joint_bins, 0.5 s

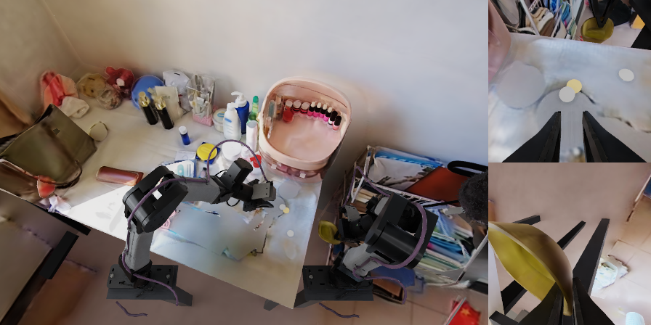R joints -35 89 28 -42 -18 -35, 138 -343 -14, -1 37 -93, -4 -93 -37, 7. L joints -47 117 60 10 39 33, 241 -104 48, -9 -82 -57, -99 11 0, 20. Camera -137 -22 972, 50 1 -86, 1 -100 -1

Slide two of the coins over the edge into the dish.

134 163 153 110 120 149 0 128 128 128 126 128 128 53
